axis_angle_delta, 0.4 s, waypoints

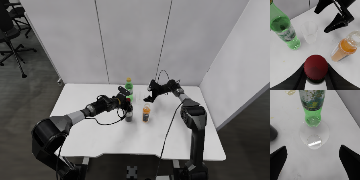R 492 -98 127, 21 67 -72, 95 -31 -1, 93. L 360 33 204, 54 -41 -74, -60 -80 0, 29. Camera -120 -18 898, 65 1 -76, 3 -100 1

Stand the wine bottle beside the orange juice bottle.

right position: 0.0 0.0 0.0; rotation: -0.99 0.10 -0.12 0.1; gripper: 9.3
left position: 0.1 0.0 0.1; rotation: -0.97 0.23 0.00 0.3; gripper: 7.8
